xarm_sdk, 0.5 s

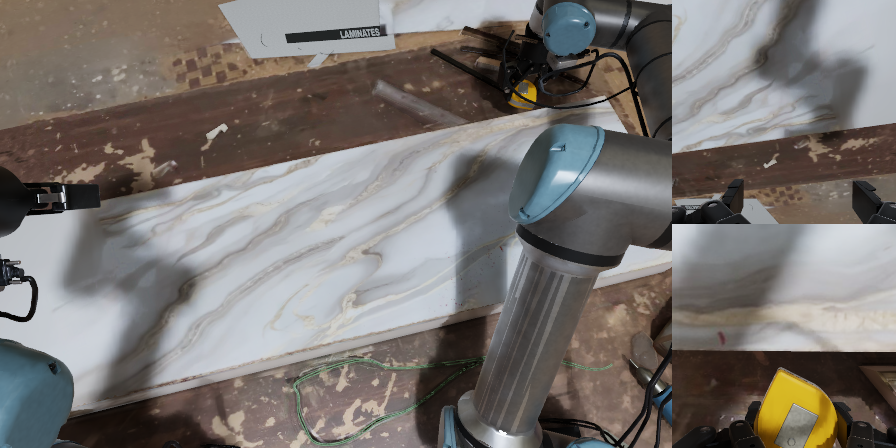R 749 -417 103, -8 -1 -100, -16 99 0, 61. L 377 360 422, 49 -2 -87, 2 100 0, 88. Camera 76 25 934, 42 -1 -91, -7 -100 -2
right.set_servo_cartesian([749.1, -416.6, 102.8, 179.8, -4.4, -170.6])
right.set_gripper_position(595)
left.set_servo_cartesian([376.8, 360.2, 422.4, -179.8, 29.6, 178.7])
left.set_gripper_position(850)

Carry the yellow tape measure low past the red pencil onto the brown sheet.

right.set_servo_cartesian([746.0, -445.4, 161.6, 179.9, -4.3, -170.5])
right.set_gripper_position(211)
